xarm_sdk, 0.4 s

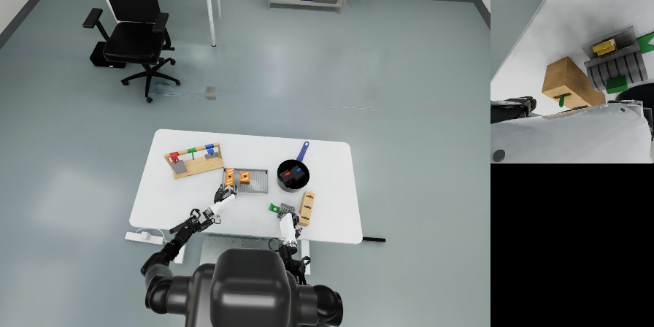R 311 -227 52, 34 -46 -82, 74 67 -6, 76, tips -51 89 195, -52 194 180, -63 128 153, -84 130 144, -104 131 134. L 471 106 37, 91 2 -41, 2 -100 0, 62, tips 39 112 194, 40 194 190, 56 130 159, 76 134 150, 96 137 141. Camera 67 10 1147, 43 2 -90, 7 -100 2
right.set_servo_cartesian([311.3, -227.4, 52.1, -175.9, 34.5, 134.1])
right.set_gripper_position(657)
right.move_thumb(-51.1, 88.8, 194.9)
right.move_index(-51.7, 194.0, 180.3)
right.move_middle(-63.5, 128.2, 152.5)
right.move_ring(-83.9, 130.4, 144.1)
right.move_little(-103.5, 130.9, 133.8)
left.set_servo_cartesian([471.4, 106.4, 37.0, 180.0, -65.9, 1.4])
left.set_gripper_position(564)
left.move_thumb(38.7, 111.6, 194.0)
left.move_index(40.2, 194.1, 190.2)
left.move_middle(55.6, 130.4, 158.9)
left.move_ring(75.7, 134.4, 150.0)
left.move_little(95.5, 137.3, 140.7)

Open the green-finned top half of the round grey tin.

right.set_servo_cartesian([306.7, -221.0, 44.1, -178.6, 28.5, 128.7])
right.set_gripper_position(694)
right.move_thumb(-51.2, 89.1, 195.0)
right.move_index(-51.9, 193.3, 180.8)
left.set_servo_cartesian([471.4, 106.3, 37.0, 179.8, -65.9, 1.6])
left.set_gripper_position(595)
left.move_thumb(38.8, 112.3, 194.0)
left.move_index(40.3, 193.8, 190.4)
